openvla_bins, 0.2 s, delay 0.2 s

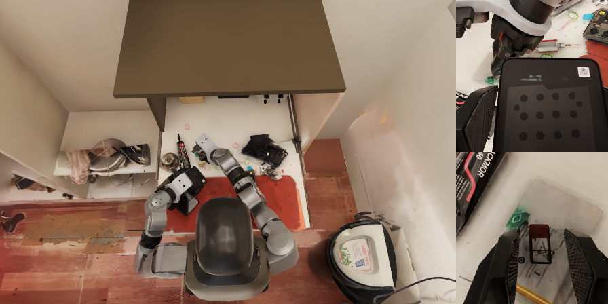R -99 3 1065, -51 -12 85, 69 -65 32, 30. L -114 91 931, 59 -38 71, 63 77 -11, 74. Camera 990, 1 -43 -90

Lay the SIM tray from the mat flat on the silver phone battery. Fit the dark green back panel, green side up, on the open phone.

133 125 109 127 127 129 98 139 126 117 151 132 145 193
